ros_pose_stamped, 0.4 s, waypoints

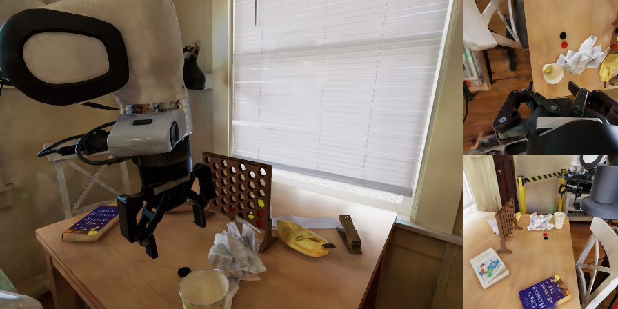R 380 -187 219, 12 2 -99, 99 1 12, 87. Camera 181 -494 446, 70 67 -24, 70 -72 1
pose: {position: {x: 0.3804, y: -0.1867, z: 0.2187}, orientation: {x: 0.702, y: 0.709, z: 0.052, w: 0.037}}
gripper: {position: 0.0869}

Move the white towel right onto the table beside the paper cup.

pose: {position: {x: 0.3798, y: -0.1862, z: 0.2151}, orientation: {x: 0.709, y: 0.702, z: 0.041, w: 0.046}}
gripper: {position: 0.0871}
